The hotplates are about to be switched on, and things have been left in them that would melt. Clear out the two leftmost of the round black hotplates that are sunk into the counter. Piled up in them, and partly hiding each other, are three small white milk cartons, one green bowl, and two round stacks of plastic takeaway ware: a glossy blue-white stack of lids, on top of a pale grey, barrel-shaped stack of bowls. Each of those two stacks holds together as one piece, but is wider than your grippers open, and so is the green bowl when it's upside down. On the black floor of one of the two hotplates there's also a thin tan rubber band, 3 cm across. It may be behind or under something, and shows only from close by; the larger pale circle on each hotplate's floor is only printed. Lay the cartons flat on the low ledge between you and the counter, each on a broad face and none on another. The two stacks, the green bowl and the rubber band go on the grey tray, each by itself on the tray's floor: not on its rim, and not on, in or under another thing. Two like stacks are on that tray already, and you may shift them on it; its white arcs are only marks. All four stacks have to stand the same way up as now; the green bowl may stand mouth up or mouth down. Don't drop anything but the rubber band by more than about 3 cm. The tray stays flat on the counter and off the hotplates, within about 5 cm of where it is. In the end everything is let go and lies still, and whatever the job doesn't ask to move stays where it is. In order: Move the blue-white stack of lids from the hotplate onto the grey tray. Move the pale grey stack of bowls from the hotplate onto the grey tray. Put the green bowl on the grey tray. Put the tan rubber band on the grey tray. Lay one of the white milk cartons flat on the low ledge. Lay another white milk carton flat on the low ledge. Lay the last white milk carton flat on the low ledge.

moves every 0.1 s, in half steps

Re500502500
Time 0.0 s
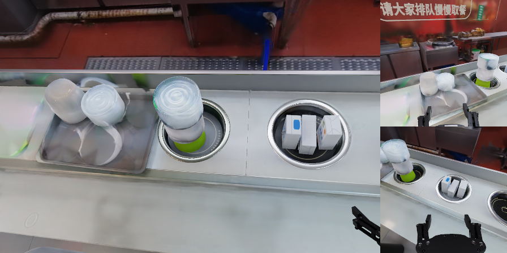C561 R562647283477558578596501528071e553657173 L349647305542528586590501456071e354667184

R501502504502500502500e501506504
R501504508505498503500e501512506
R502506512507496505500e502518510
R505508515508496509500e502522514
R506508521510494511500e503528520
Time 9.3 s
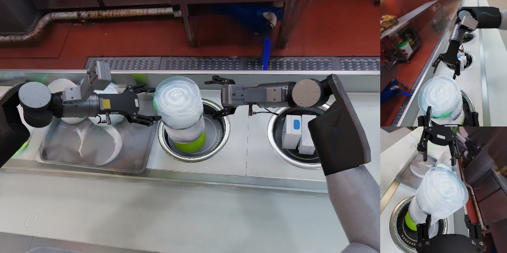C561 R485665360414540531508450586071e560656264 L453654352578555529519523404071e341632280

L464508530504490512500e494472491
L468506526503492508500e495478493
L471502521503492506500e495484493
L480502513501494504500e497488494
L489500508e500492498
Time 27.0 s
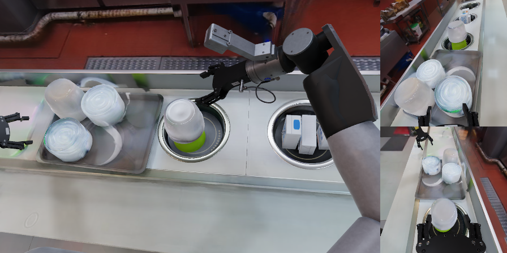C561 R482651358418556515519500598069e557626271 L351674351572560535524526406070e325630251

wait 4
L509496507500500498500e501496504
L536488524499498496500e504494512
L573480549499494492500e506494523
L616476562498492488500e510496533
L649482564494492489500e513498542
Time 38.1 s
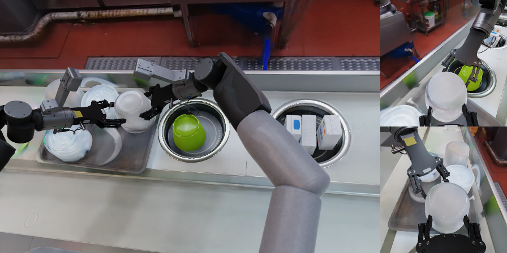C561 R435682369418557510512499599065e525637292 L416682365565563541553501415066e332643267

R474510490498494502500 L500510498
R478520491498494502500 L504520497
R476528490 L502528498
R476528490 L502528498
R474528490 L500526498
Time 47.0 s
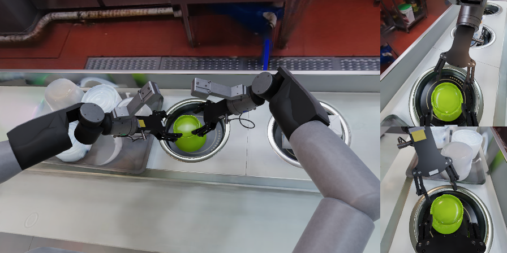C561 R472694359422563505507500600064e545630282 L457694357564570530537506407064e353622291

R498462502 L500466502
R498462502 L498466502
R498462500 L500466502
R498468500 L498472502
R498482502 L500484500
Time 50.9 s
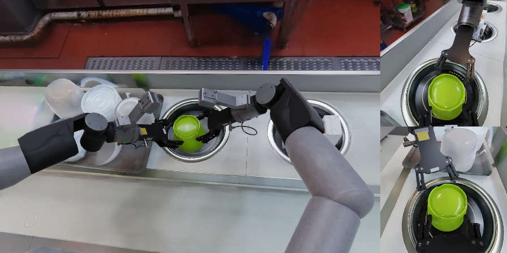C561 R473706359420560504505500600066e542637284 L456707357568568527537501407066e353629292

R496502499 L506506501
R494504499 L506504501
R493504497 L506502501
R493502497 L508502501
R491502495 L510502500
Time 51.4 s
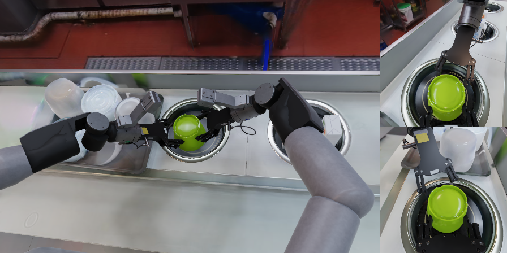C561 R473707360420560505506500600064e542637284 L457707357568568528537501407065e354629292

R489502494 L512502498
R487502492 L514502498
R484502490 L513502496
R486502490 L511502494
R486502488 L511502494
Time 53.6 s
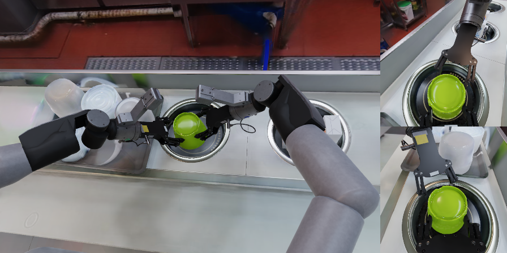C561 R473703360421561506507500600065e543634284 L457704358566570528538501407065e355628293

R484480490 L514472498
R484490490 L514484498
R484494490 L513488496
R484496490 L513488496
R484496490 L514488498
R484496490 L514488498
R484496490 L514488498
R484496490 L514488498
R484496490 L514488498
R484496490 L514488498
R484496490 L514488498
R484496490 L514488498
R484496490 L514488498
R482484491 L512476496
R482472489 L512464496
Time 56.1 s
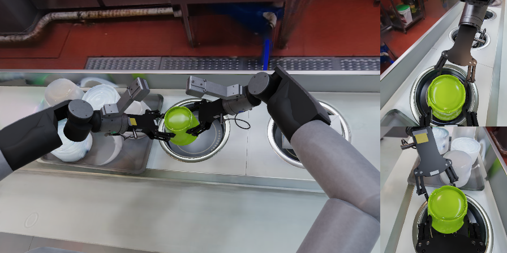C561 R468690357421561508509500600065e547626280 L453691355567569526535501406066e349622287

R461488472500502502500 L488480480502508498500
R463488472 L490482479500508498500
R465488473499500504500 L493482481499508496500
R463490474 L490486479501506496500
R461492472500500502500 L490488479502506498500
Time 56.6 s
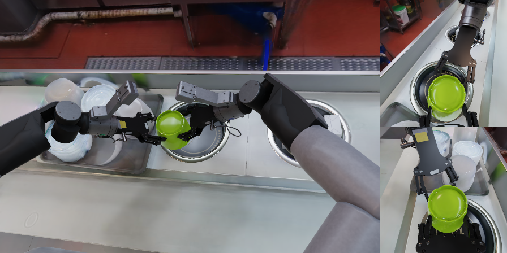C561 R462689353422561511513500599065e549624278 L447689352568569523532500405066e344622283

R461492472500502502500 L488488480502508498500
R461490472 L490488477501508496500
R461490472499500504500 L490488477501508496500
R461490472501500504500 L488490478500508498500
R461490472501500504500 L488490478499508496500
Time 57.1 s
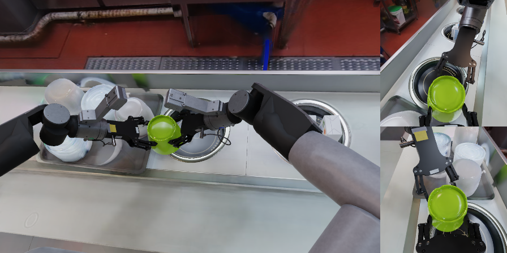C561 R456689349422561514518500598065e551623277 L441688348569569520528501404066e340622278

R470490479 L499490484501506496500
R470490479500500502500 L499492482502506498500
R465490475 L492492479502508498500
R461488472501500504500 L488492478499508496500
R461488474501502504500 L488492478499508496500
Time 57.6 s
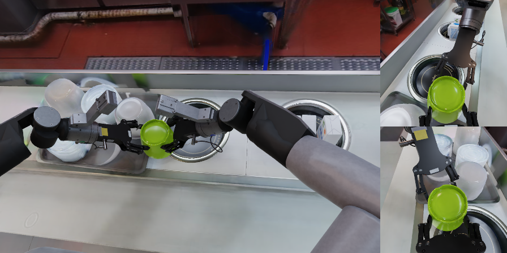C561 R451689345423561517521500598065e551622276 L436688345570569518524501403066e337622274

R461488472 L488492478500508498500
R461488472501500504500 L488492478500508498500
R461490474 L490494477500508498500
R461490474501500504500 L488494478499508496500
R460490476500502502500 L487494480499508496500
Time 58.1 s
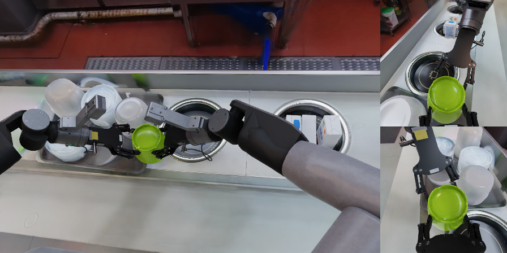C561 R445689341423561520525500597065e551622276 L430687342571569515520500402066e334623269

R458490477 L485496480500508498500
R458488479501500504500 L485494482502508498500
R458488479501502504500 L485494480500508498500
R458488477 L485496480500508498500
R458488479503500504500 L485496482500508498500
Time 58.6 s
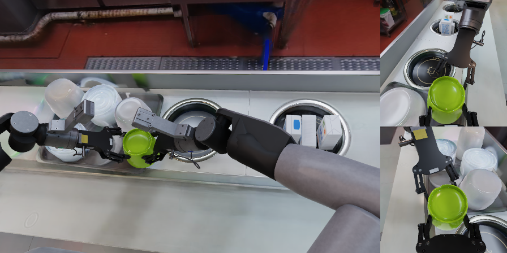C561 R439688338425562523529500596066e550621277 L424687339571569512516501401066e331624265

R457490483503502504500 L483496485499508496500
R455490485 L482496489499508496500
R456490489501502504500 L482496491498508498500
R456488489 L482496491500508498500
R456488489501502504500 L482496491500508498500
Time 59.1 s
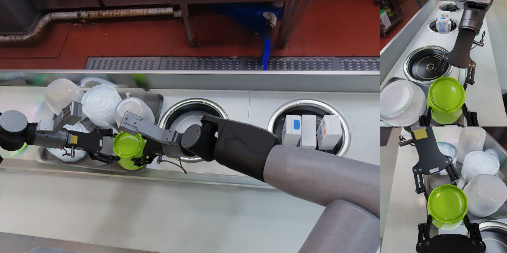C561 R431688337426562526533500594066e546622280 L416687338572569509512501401066e330625262

R454490489 L482498491500508498500
R456490491503502504500 L485498492500508498500
R456488493 L483498495498508498500
R457488495501502504500 L483496497498510498500
R455488499 L482498499500510498500
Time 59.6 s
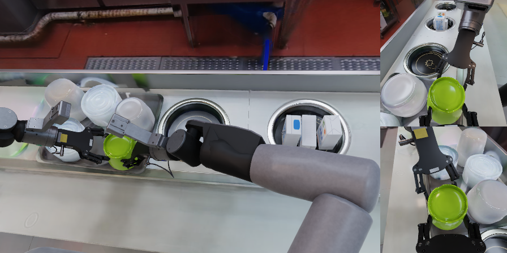C561 R424688337427562529537500593066e541622283 L409686339572569506507501400066e329626261

R457490499501502504500 L484500499500508498500
R457490499 L484500499500508498500
R455490499501502504500 L482500499498508498500
R459488499 L484502499498508498500
R462490504503502504500 L488504504500508498500
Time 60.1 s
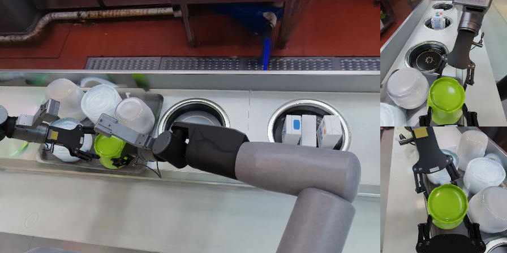C561 R417689338428562532540500591066e535623287 L402686341573568503503501400066e330626262

R463492510503504504500 L489504510500508500500
R464492512 L488504512498508500500
R464490514501502504500 L490504512498508498500
R464490514501504504500 L490504512498508498500
R464492514 L488506512498508500500
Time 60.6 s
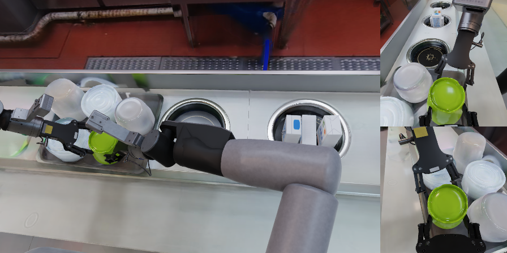C561 R411689342429562535544500590065e530625289 L397687345573569500499501400066e332625267

R466490514501502504500 L490504512498508500500
R475500508 L501514506500506498500
R483512505 L508526501
R486520500 L512532496
R488520500 L513534496e511498516
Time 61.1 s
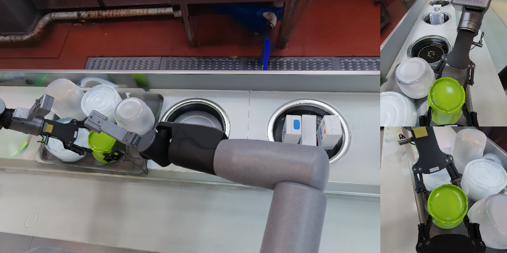C561 R409694344430562536546500589066e526627291 L395691348573568499497502400066e334625270

R488516500 L513530496e511498514
R486508498 L511520494
R489508494 L513516492
R502506489500498502505 L507512493498504498504
R514504488500498502505 L501508494
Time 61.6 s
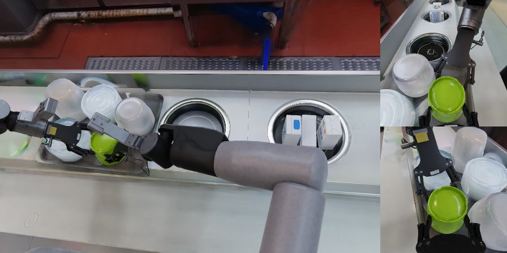C561 R409696344429560536545500589068e526628291 L395695348573568498496501400068e335626272

R525500490 L492504501
R528502495 L485504507
R516488499 L492492503
R504476499 L498478500
R500470500 L500470502
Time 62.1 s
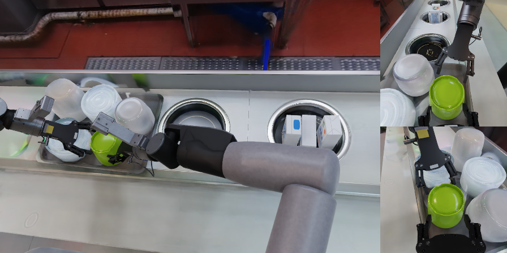C561 R412693343429560536545500589070e530627289 L393693348573568497496500400070e335625272

R500468500 L500468502
R502468500 L500470502
R500468500 L500468502
R500468500 L500470502
R500470500 L500470502
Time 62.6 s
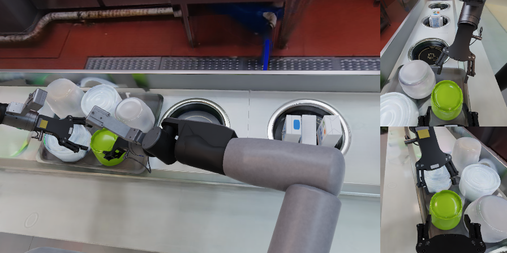C561 R412685343429560536545500589070e531623289 L393685348573568497496500400070e335623271

R502470500 L500470500
R502470500 L500470500
R500468500 L500470502
R500468500 L500470502
R500468500 L498472500
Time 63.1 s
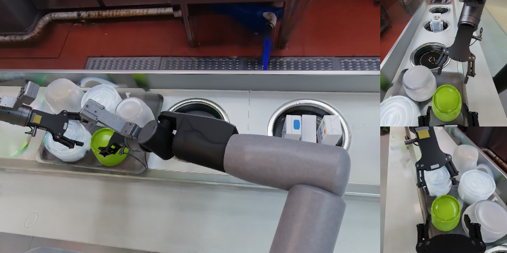C561 R412678343429560536545500589070e532620288 L393678348574567497496500400070e335619270

R502470502 L498470500e519446505
R500468502 L498470500e523444506
R502470502 L494474503
R500482502 L496486503
R502494502 L498496500
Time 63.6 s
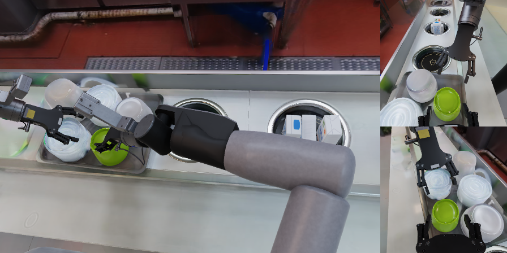C561 R412672343428560536545500589070e532617287 L393672348574568498496501400070e338610270

hold
hold
R503500506500504500500e500500500
R507502515498512502500e500502500
R512506526497520505500e500504502
R520512537493530507500e500506502
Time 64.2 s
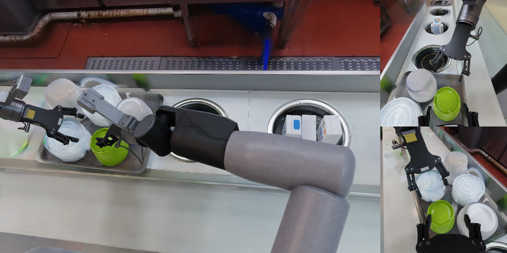C561 R414672347431559543555503584070e532617287 L393672348574568498496501400070e338610270

R536526547489540506500e500508502
R551536548486546502500e498510502
R566548544484552499500e499512504
R579560536481556497500e499512504
R591572521479556493500e499512504
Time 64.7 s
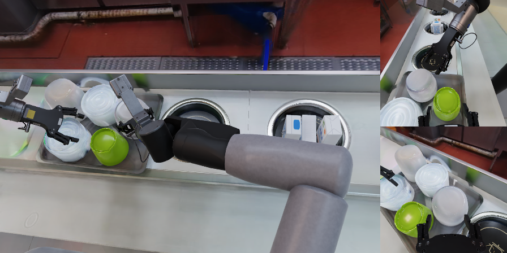C561 R431682359456566561587513548070e532619287 L393672348573568498496501400070e338610270

R602578505476556488500e499512504
R606578489473554484500e499512504
R601574473473550482500e498512502
R591566463475542482500e498510502
R576556457477534486500e498508502
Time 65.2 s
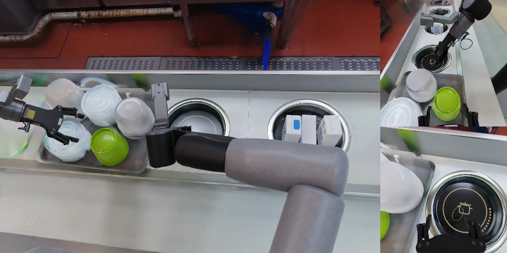C561 R457699355495583556600504503070e532623288 L393672348573568498496501400070e338610270

R554542461482526489500e498500500
R530528473487516494500e492480499
R508514487494504499500e486456498
R504506497e486440498
R504504499e484436499
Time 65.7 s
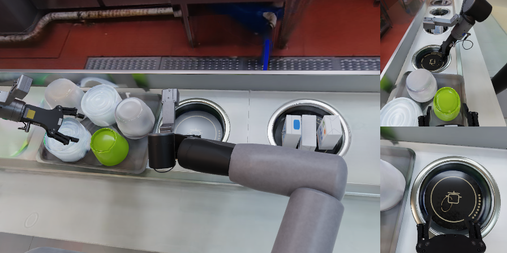C561 R463703350503586550600500494070e534630288 L393672348573568498496501400070e338610270

R502504498e484436499
Re482436499
Re482436499
R501512506500506500494
R502522514502510500494
R503528516502510500500
R502528514500510500500e487536506
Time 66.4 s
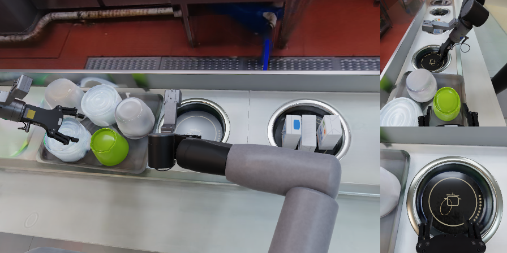C561 R464707353506586551599500488064e532633289 L393672348573568498496501400070e338610270

R500528514500510500500e485540507
R497522507500508500500
R497520509500508500494
R498522514502508500494
R501528516502510500500
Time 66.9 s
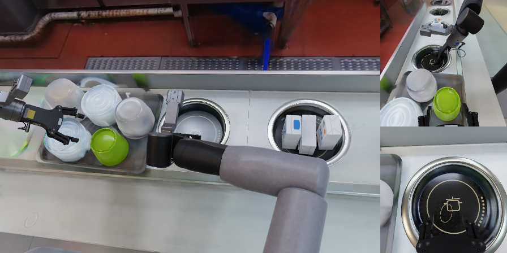C561 R464712356510585552598500480059e528638291 L393672348573568498496501400070e338610270

R500530514500510500500e480534503
R500528514500510500500e480536503
R499522506500508500500
R498522502
R498526500
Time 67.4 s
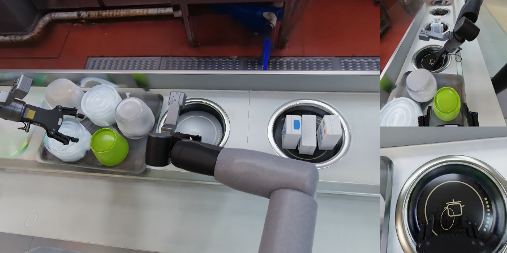C561 R464718359513584552597500475059e525644291 L393672348573568498496501400070e338610270

R500524498
R500512498498500500495
R500504500500500500495
hold
R500504498
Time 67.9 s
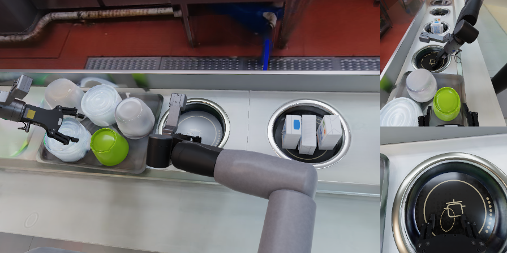C561 R464719359513584552597500474054e525645291 L393672348573568498496501400070e338610270

R500504498
R500504498
R498504498498500500470
R498504498498500500470
R498504498498500500480
R500498498500500500493
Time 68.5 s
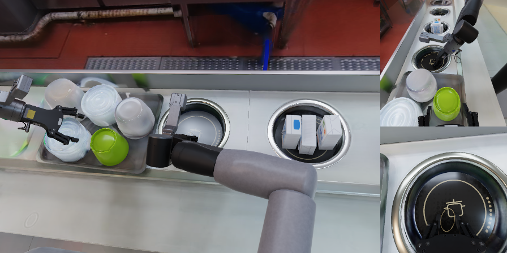C561 R464720359514585552597500474031e525645291 L393672348573568498496501400070e338610270

R500496498500500500493
R500498498500500500494
R502486500500500500504
R502474500500500500490
R501462504
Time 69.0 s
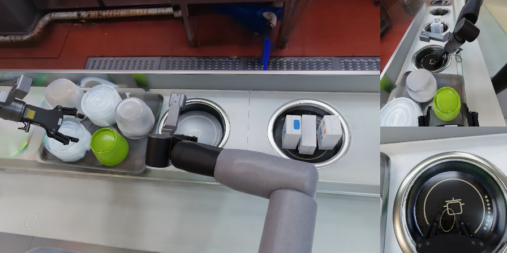C561 R464717358513585551597500474031e525644291 L393672348573568498496501400070e338610270

R501460506502500500504
R501462506e506494499
R501470504e504498499
R498472502500500502490
R500470500
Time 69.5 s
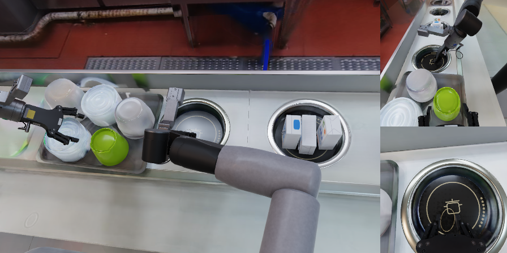C561 R464711358513585551597500475031e526642291 L393672348573568498496501400070e338610270

R501462504502500500504
R501462506
R501462506
R503468504502500500490
R503480504
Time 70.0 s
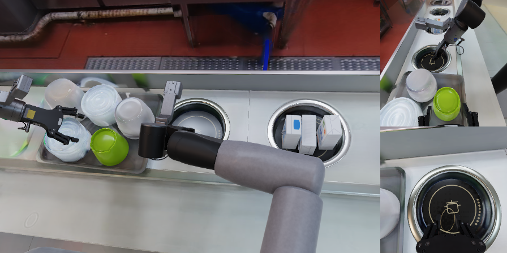C561 R463704358513585551597500475031e527637291 L393672348573568498496501400070e338610270

R503492504502502500504
R502496502
R502494502
R500494502500500500490
R500494502500500500504
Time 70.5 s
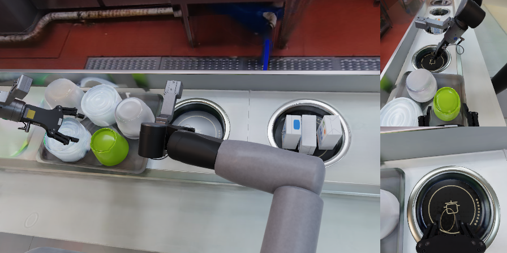C561 R464704358513585551597500474031e527636291 L393672348573568498496501400070e338610270

R500496502
R500496502
R500498502500500500490
hold
R500500500500500500504
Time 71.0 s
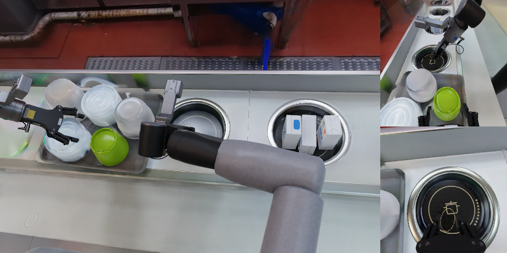C561 R464703359513585551597500474031e526636291 L393672348573568498496501400070e338610270

hold
hold
R473492494502488500500e494494503
R405478477502458502500e477480508
R333466445504426501500e459466511
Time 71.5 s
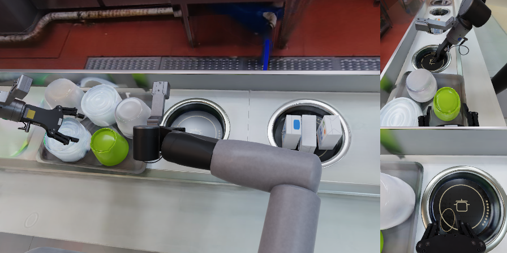C561 R451701356502584554600501494031e524634292 L393672348573568498496501400070e338610270

R306464409502412500490e447458511
R332474390499418496504e451460508
R396486414499446496500e466470504
R459496460500478498500e486486500
R494500491
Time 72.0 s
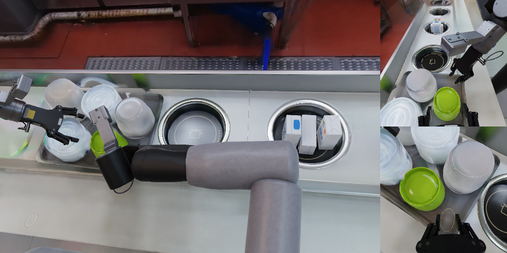C561 R423696338478585549591500540031e515627293 L393672348573568498496501400070e338610270

R502502500
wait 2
R502514500
R502526500
R502534500
R500534498e502548502
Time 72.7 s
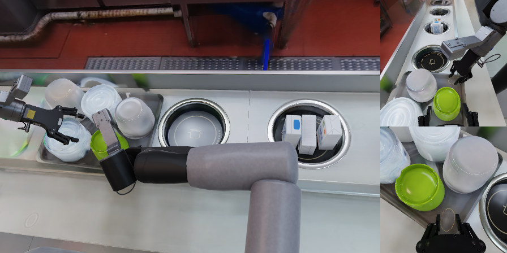C561 R423700338478584549591499541031e515629294 L393672348573568498496501400070e338610270

R500534500e504552501
R499538496
R502530498
R502520500
R500512500
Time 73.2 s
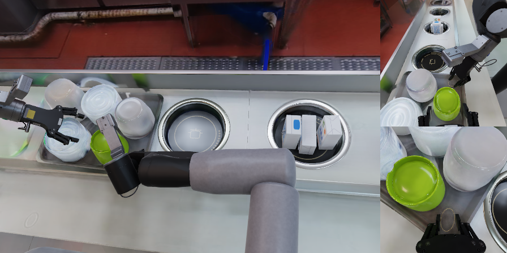C561 R423706338478585549591500541031e516636294 L393672348573568498496501400070e338610270

R500506500500500500514e502520500
R500504500500500500510e502518500
R500504498498500500507
hold
hold
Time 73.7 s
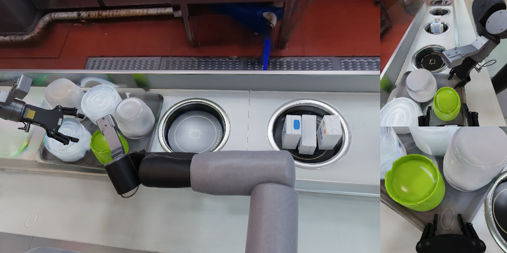C561 R423707338478585548591500541041e516638294 L393672348573568498496501400070e338610270

hold
R500488500
R500476500
R500468502
R500466500
R500466500
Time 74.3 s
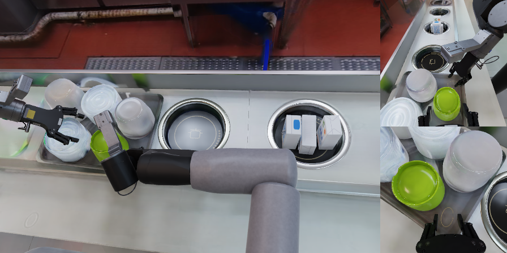C561 R423701338478585548591500541041e516636294 L393672348573568498496501400070e338610270

R498466500
R498466502
R500468500e504494499
R504470499502500500515e508494499
R508472497500500502515
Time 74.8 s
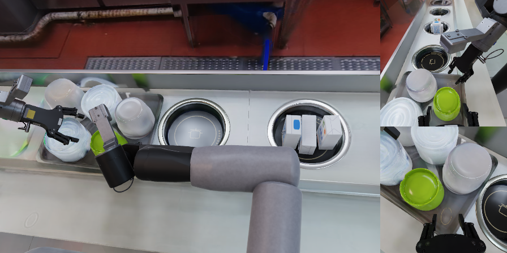C561 R424694338478585548591500541050e517633294 L393672348573568498496501400070e338610270

R512472496500498500509
R514468498
R514468498
R512468498
R512470498
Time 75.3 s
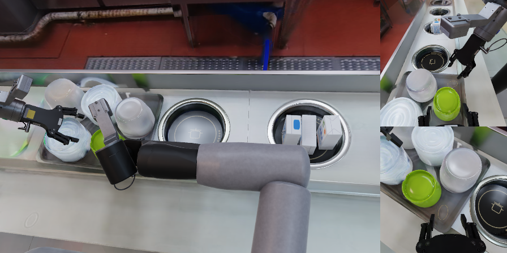C561 R427687337478585548591500541055e520630293 L393672348573568498496501400070e338610270

R510474498
R516478497502500500515
R520480497502500500515
R524480496500500500510
R524480496
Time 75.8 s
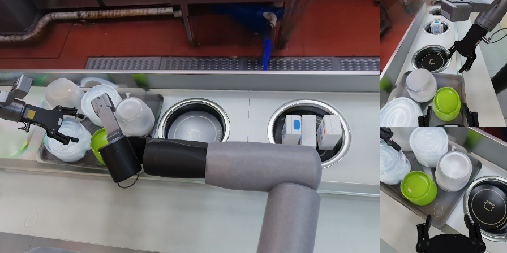C561 R432682337479585549591500541069e524629292 L393672348573568498496501400070e338610270

R521484492
R523484492
R521484492
R517488493
R510494496
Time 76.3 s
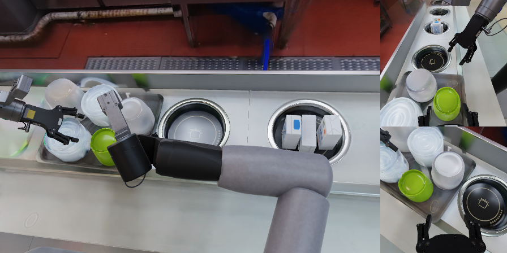C561 R436678336477584549591501541070e529634290 L393672348573568498496501400070e338610270

R504498497
hold
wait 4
R500500502500498500500e500496500
R499502506504496499500e504488499
R500504514508494497500e506474497
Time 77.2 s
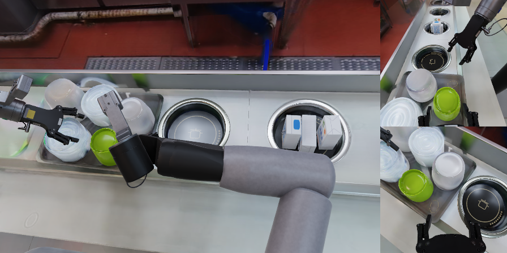C561 R436679336476584550590500543070e530633290 L393672348573568498496501400070e338610270

R503506518509490494500e509460494
R508508525511486492500e512448490
R519510531512484490500e516440485
R530514536512484488500e519432481
R544514535512484486500e520428474
